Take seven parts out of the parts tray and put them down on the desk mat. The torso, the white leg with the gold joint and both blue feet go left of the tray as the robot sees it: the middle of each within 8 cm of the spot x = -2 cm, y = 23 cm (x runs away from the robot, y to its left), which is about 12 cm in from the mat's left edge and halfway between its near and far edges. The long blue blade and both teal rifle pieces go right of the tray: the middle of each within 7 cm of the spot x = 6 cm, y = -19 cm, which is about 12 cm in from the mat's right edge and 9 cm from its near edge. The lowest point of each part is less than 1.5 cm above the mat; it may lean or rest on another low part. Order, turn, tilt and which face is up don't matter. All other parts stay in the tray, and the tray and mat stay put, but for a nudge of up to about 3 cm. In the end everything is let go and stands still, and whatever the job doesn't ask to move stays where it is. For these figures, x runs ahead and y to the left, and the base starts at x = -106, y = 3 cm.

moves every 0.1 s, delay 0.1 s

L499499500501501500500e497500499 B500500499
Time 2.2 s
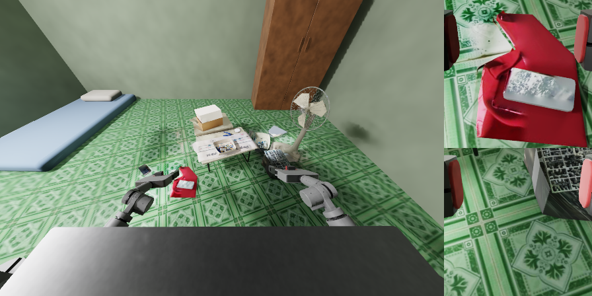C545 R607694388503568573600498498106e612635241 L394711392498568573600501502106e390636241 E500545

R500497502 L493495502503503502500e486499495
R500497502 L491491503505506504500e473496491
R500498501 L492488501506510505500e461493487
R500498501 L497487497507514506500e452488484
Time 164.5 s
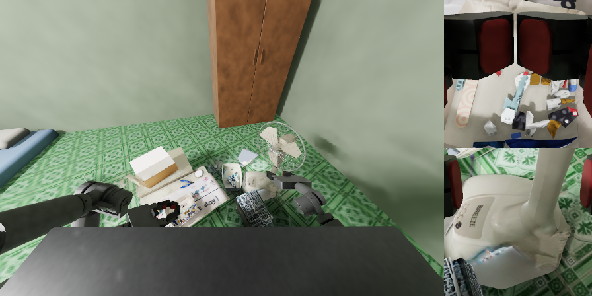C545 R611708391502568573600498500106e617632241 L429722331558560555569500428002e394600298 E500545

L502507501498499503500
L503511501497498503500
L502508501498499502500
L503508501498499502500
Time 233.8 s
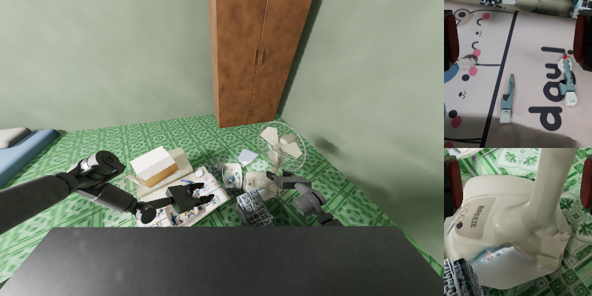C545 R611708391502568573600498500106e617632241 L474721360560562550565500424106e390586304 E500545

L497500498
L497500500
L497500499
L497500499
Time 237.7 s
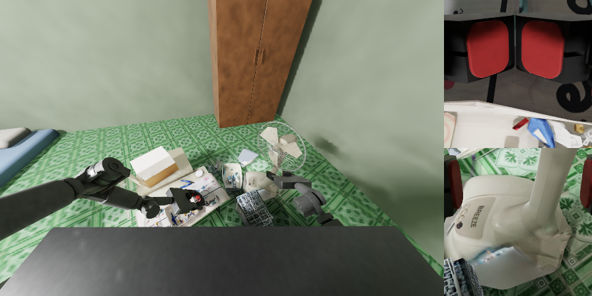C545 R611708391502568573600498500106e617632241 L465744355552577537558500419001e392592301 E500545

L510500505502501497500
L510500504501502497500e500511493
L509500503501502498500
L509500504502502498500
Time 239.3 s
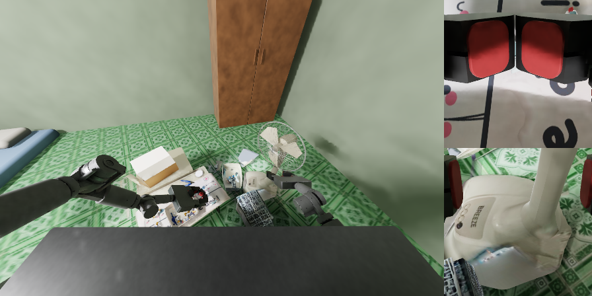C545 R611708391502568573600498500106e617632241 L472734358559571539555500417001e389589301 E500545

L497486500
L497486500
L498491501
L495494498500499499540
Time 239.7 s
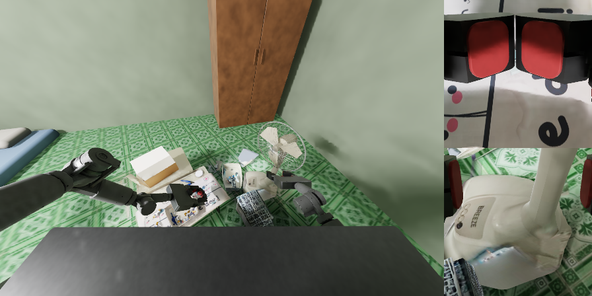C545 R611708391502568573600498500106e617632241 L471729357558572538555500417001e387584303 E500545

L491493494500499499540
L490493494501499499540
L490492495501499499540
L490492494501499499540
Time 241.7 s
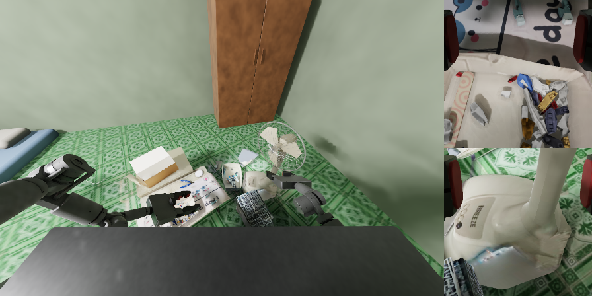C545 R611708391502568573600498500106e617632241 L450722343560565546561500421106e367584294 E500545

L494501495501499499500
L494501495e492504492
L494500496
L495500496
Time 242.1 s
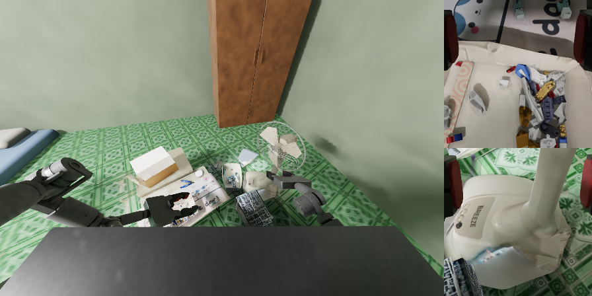C545 R611708391502568573600498500106e617632241 L448723340560564548562500422106e365585292 E500545

L496501497
L497501498500499499500
L497500498
L497500497
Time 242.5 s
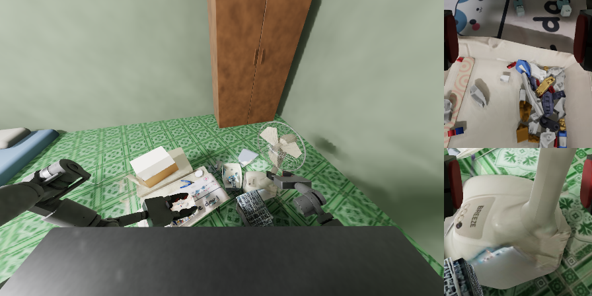C545 R611708391502568573600498500106e617632241 L447723339560564548563499422106e363586291 E500545

L497500498
L497500498
L497500498
L497501498
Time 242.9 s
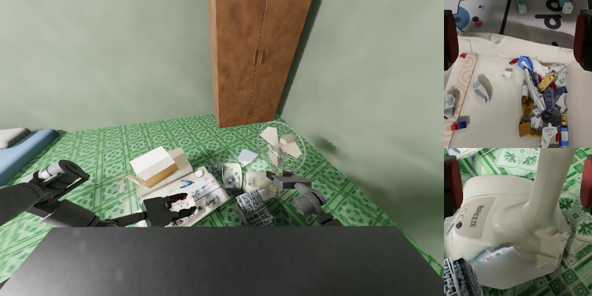C545 R611708391502568573600498500106e617632241 L445723339560563548563500422106e363586290 E500545

L497501498501499499500
L497500498
L497500497
L497500498
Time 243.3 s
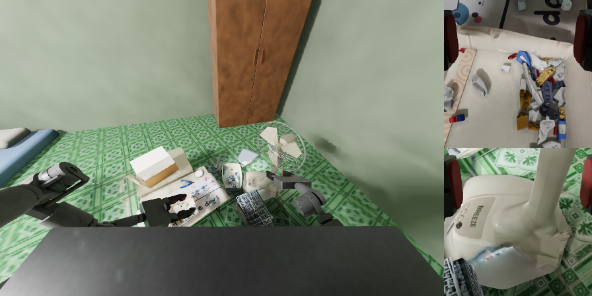C545 R611708391502568573600498500106e617632241 L444723337560563549563500423106e362587289 E500545

L497500498
L497500499
hold
hold
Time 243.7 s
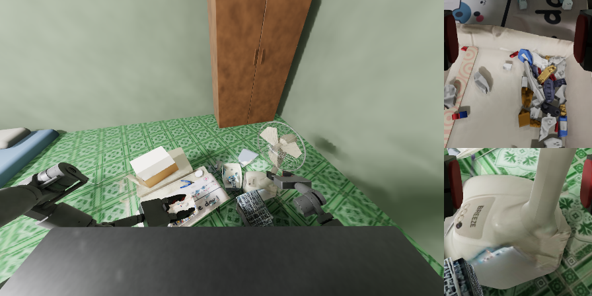C545 R611708391502568573600498500106e617632241 L443723337561563549563500423106e362586289 E500545

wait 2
L501502501495500506495
L502505503490501512495
L502503506489502514492
L503503505489502514492
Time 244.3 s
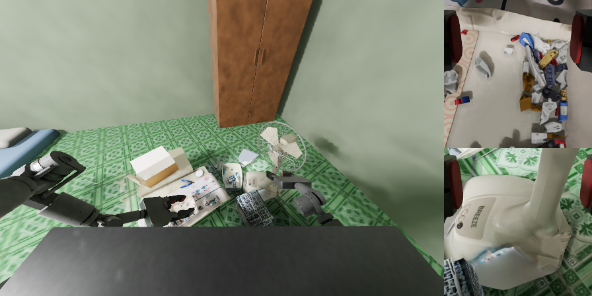C545 R611708391502568573600498500106e617632241 L442725337553573542563500422099e365577295 E500545

L504501508489502514492
L500504505488500515492
L506505504491502512492
L505499502493501509492
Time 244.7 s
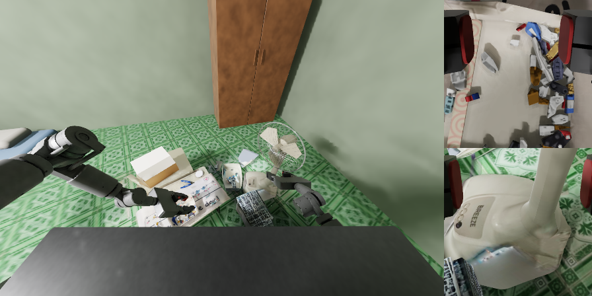C545 R611710391502568573600498500106e616631241 L443728339538588529560500420064e387563309 E500545

R500498500 L503499500492501510492e561475508
L503501502490502513492e583479503
R499498501 L506502503490501513494
L507501502494502509492
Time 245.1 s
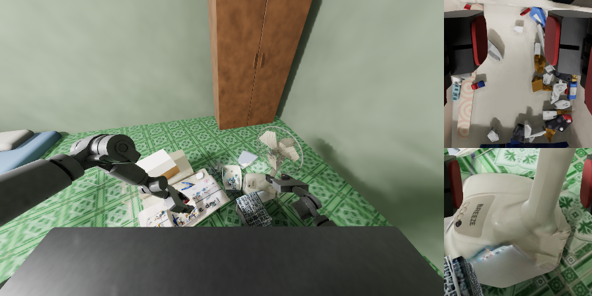C545 R603719387503568573600498498106e604634238 L434738341522596516557500418035e405563313 E500545

L503501501495502508496
L503503499493501509492
L500503501493503510496
L499502503497503508495
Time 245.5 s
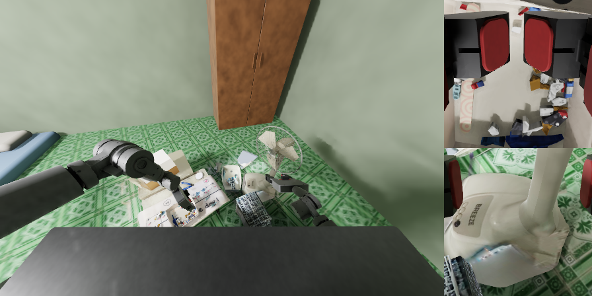C545 R603719387503568573600498498106e604634238 L436739342511599506557499418003e420564310 E500545

L497502501497502507500
L500502502495501508500
L500502501494501509500
L502501503496501507506
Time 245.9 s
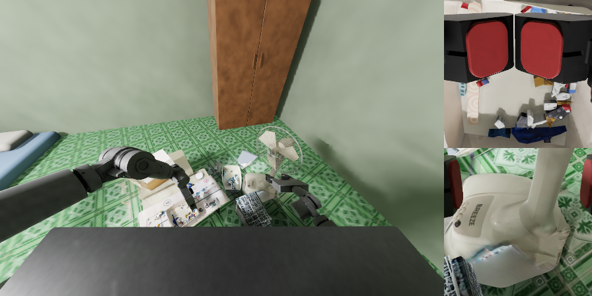C545 R603719387503568573600498498106e604634238 L437740343500600500555500417001e420571309 E500545

L498503498497501504500
L498504499
L499504499499500501500
L500503500
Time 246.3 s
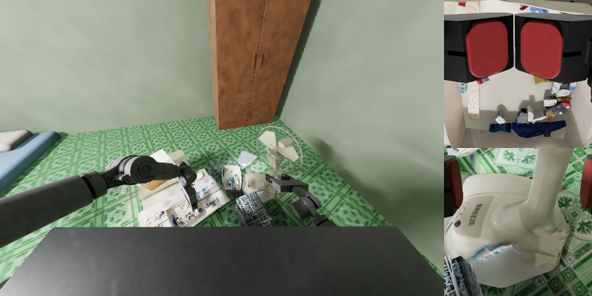C545 R603719387503568573600498498106e604634238 L437741343494600496555500416001e421579306 E500545

L500503499499501501500
L500503499499501502500
L499502499
hold
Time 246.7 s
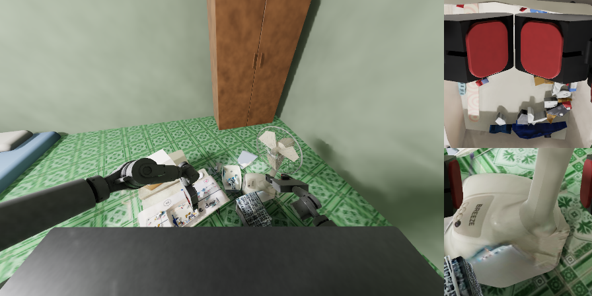C545 R603719387503568573600498498106e604634238 L437742343492600495554500416001e421584304 E500545

hold
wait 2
L502494500501494498490
L504488500503489495499
L502490502503491496499
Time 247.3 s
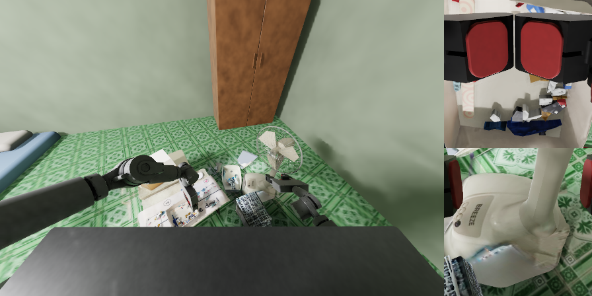C545 R603719387503568573600498498106e604634238 L438741341494600495558500419001e419581305 E500545

L503490504503491497540
L506488501504488496540
L504491501503491497540e485484507
L503495502504490497540e484489505
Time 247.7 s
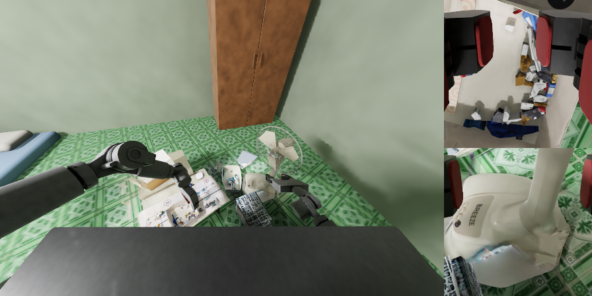C545 R603719387503568573600498498106e604634238 L439737342500600500570500428042e415570310 E500545

L502497502506486496540
L503497502506484495531
L505497502506484495537
L506497500507485496508
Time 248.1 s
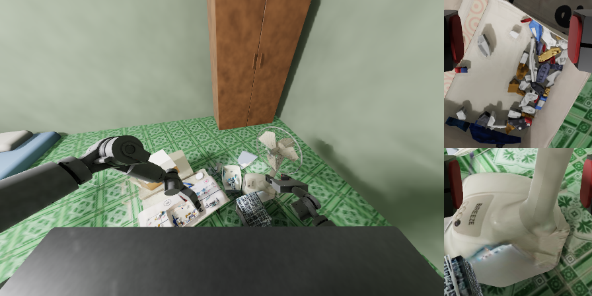C545 R603724390503568573600498498106e604637240 L438740345504600509585501447103e413568312 E500545

L507497501507485496500
L508497497508484496500
L511497499510482496500e448522505
L512495504511480496500e452530501
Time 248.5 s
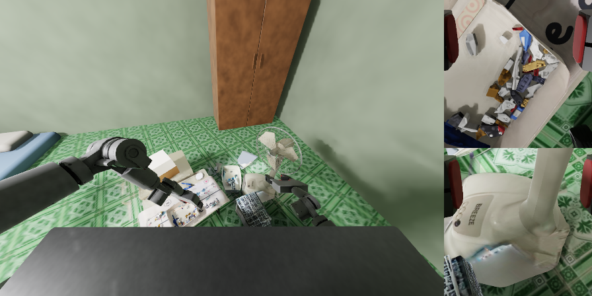C545 R603724390503568573600498498106e604637240 L441740343505598518594501466106e413568312 E500545

L507494507510481497500
L500498503509483499500
L505498502508484499500
L506499499508484500500e500534488
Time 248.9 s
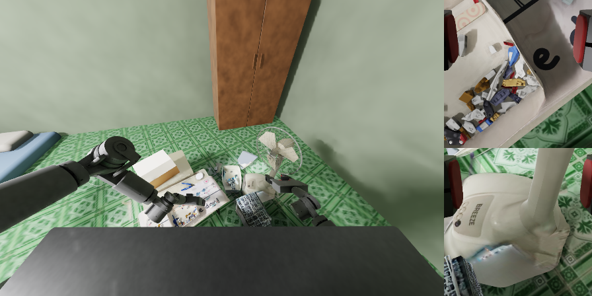C545 R603724390503568573600498498106e604637240 L443739344502594533600501493106e403580311 E500545

L505498500508484501500e502538484
L501498500507484501500
L504500497506486501500
L501499501505490501500
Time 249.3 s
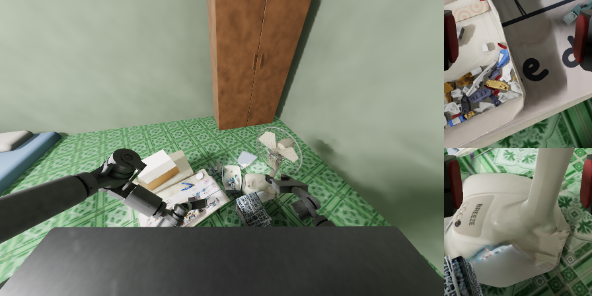C545 R603724390503568573600498498106e604637240 L445738344492590543599501517106e406592305 E500545

L503499500505490501500e509523484
L504499499505489501500e512527480
L504500497504489501500
L504500499505488502500
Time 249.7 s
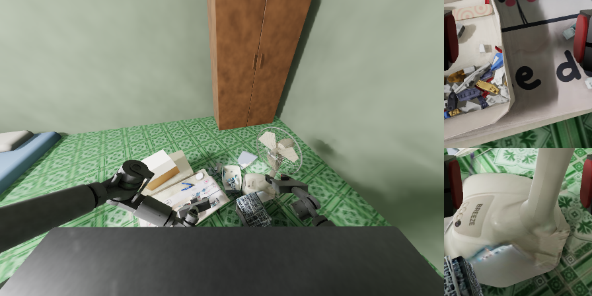C545 R603724390503568573600498498106e604637240 L447738344484586548595501531106e413602299 E500545

L504500498506486503500
L503500497504490502500
L503502497501496500500e506510486
L502503499e500508491
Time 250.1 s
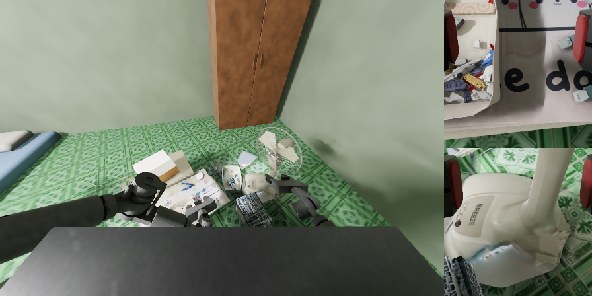C545 R603724390503568573600498498106e604637240 L450738343474583550589500546106e423607290 E500545

L500503500
L501503500
L501503500501499500500
L500503500
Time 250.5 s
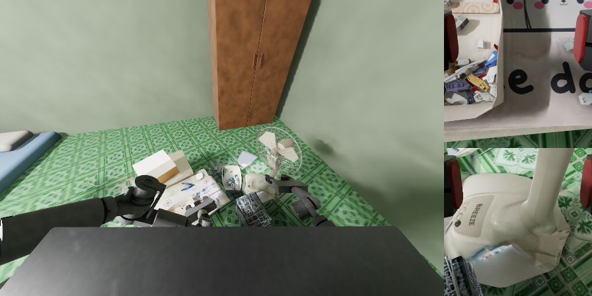C545 R603724390503568573600498498106e604637240 L448739344473582550588501547106e423610288 E500545

L501502499
hold
hold
hold
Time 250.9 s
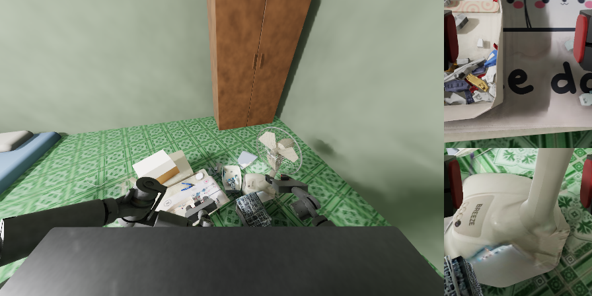C545 R603724390503568573600498498106e604637240 L448740344473582550588500547106e424611287 E500545

L506503500501500499500
L511506501502500497500
L508503501
L507503500501500498500
L510505501502500497500
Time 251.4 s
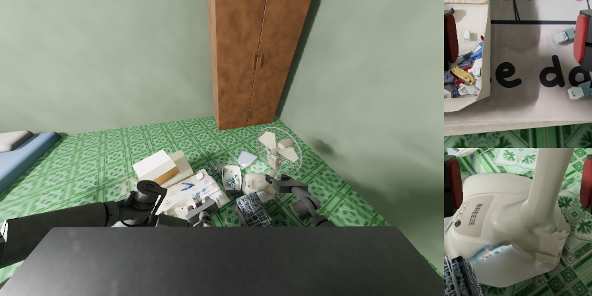C545 R603724390503568573600498498106e604637240 L452742344475582552588497547106e424613284 E500545

L512507501502500496500
L512507501502500496500
L507504500
L503507501
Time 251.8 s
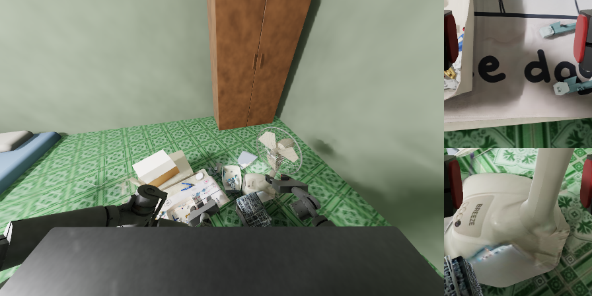C545 R603724390503568573600498498106e604637240 L456744344479581554588491547106e424616281 E500545

L503511503
L502509501
L501508501
L501511501
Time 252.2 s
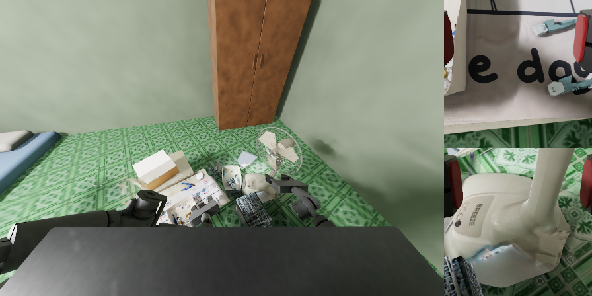C545 R603724390503568573600498498106e604637240 L458746346480581555589491546106e425618277 E500545

R501503499 L500511504
L496509506
L496510505
L495511508
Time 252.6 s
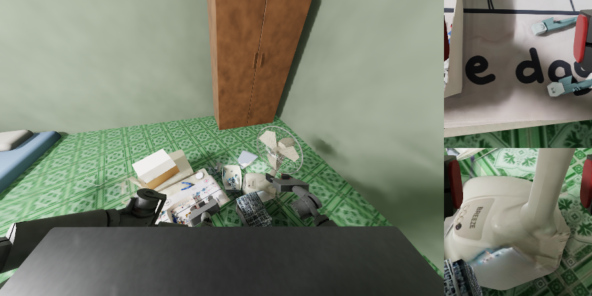C545 R603718388503568574600498497106e604634238 L458743346481581555589491544106e424614277 E500545

L497511507
L497509508
L500500500500500500500
L500500500500500500500
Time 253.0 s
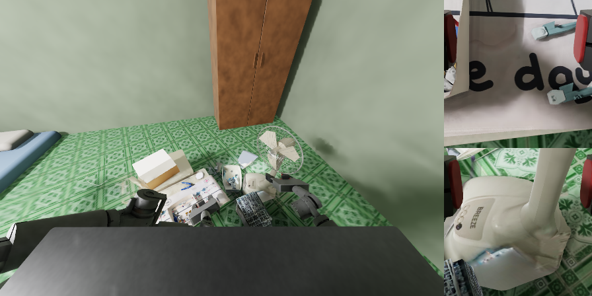C545 R603718388503568574600498497106e604634238 L456744347480581555589491545106e425615276 E500545

L494507503
L500505501
hold
hold
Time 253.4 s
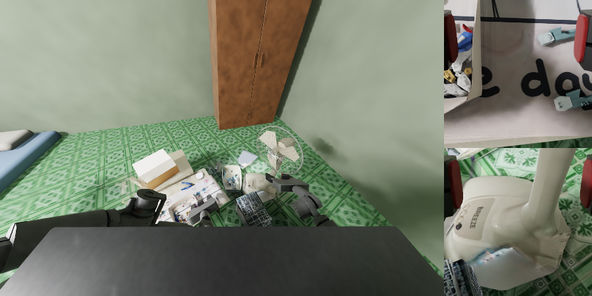C545 R603718388503568574600498497106e604634238 L456744348480581555589491545106e424615277 E500545

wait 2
L500495500
L500490500
L498488500
L498487499e496487519
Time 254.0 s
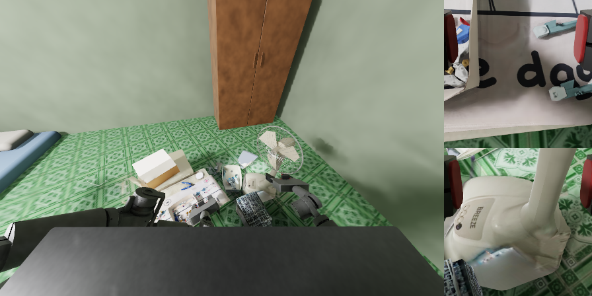C545 R603718388503568574600498497106e604634238 L457742347481582555589490545106e423614279 E500545

L497486500e497484522
L498492500
L496493498
L495489496
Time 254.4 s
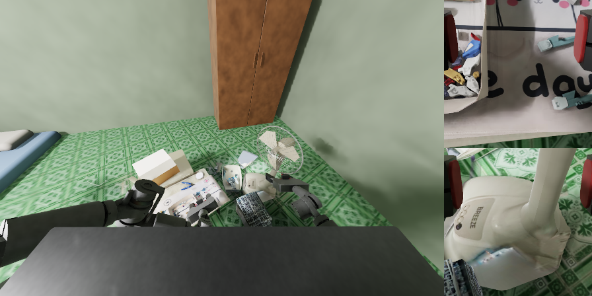C545 R603718388503568574600498497106e604634238 L455738347481581555589491545106e421610285 E500545

L496489497e495489514
L496495499e499491510
L498499500
hold
